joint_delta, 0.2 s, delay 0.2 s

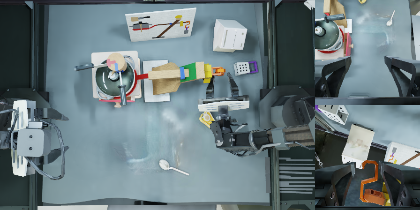R joints 16 12 45 -61 83 -48, 125 -214 106, 92 -8 -38, -4 96 -29, 39. L joints -19 -42 32 12 66 -21, -39 220 285, -1 -58 -82, -100 0 1, 60. Camera 0 2 848, 5 -1 -100, -1 -100 1

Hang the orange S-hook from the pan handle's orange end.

R510497500505504500501 L500500500500500500501
